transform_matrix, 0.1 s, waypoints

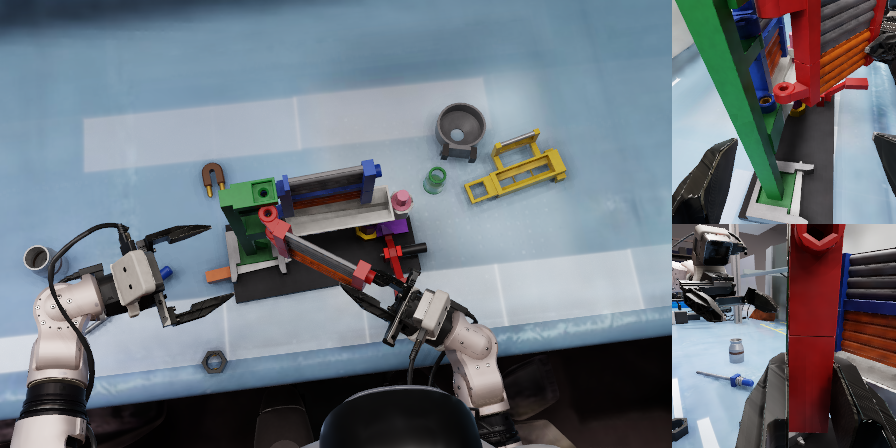R 241 1 159, 52 81 27, 84 -54 0, 19. L 274 170 172, 27 -91 -30, -96 -27 -6, 82. Camera 86 37 952, 28 -3 -96, -10 -100 0
right matrix: -0.150 0.842 0.519 0.241 -0.225 -0.540 0.811 0.001 0.963 0.004 0.271 0.159; gripper: 0.019
left matrix: 0.025 -0.962 0.272 0.274 -0.306 -0.267 -0.914 0.170 0.952 -0.061 -0.301 0.172; gripper: 0.082

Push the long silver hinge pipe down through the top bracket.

right matrix: -0.147 0.841 0.521 0.244 -0.216 -0.542 0.812 0.002 0.965 0.006 0.261 0.158; gripper: 0.000
left matrix: 0.028 -0.962 0.273 0.274 -0.311 -0.268 -0.912 0.170 0.950 -0.060 -0.307 0.171; gripper: 0.083
